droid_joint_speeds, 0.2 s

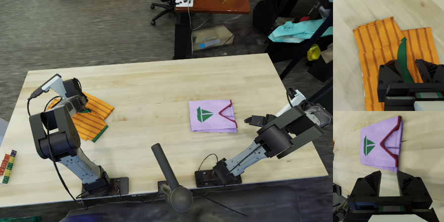R joints -67 107 76 -84 -43 -66, 213 -420 90, 50 55 -66, 1 -77 -64, 39. L joints 14 104 60 -7 -24 -26, 420 438 49, 45 54 -72, 76 -65 -1, 41. Camera -112 -20 851, 48 -3 -87, -8 -100 -1

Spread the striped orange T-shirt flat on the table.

[0.00, 0.00, 0.00, 0.00, 0.00, 0.00, 0.57, 0.00, 0.16, -0.05, 0.19, 0.00, -0.05, 0.57]
